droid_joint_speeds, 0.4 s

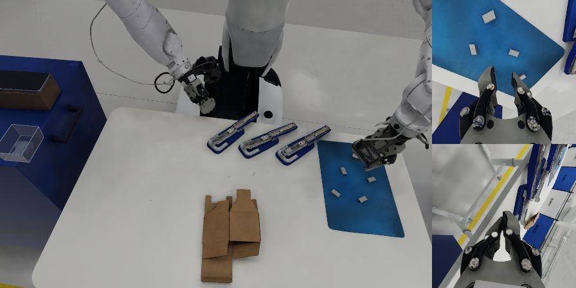R joints 5 -53 -74 -109 -111 35 33, 274 -143 31, 48 61 -63, 38 50 78, 0. L joints 22 -41 -19 -68 36 -43 -53, 476 327 72, 10 -20 -98, -89 -45 0, 27. Camera 926 -90 729, -59 -2 -81, -7 100 3

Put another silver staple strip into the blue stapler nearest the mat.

[0.00, 0.00, 0.00, 0.00, 0.00, 0.00, 0.00, 1.00, -0.04, -0.08, 0.02, 0.33, 0.18, -0.25, 0.20, 0.76]
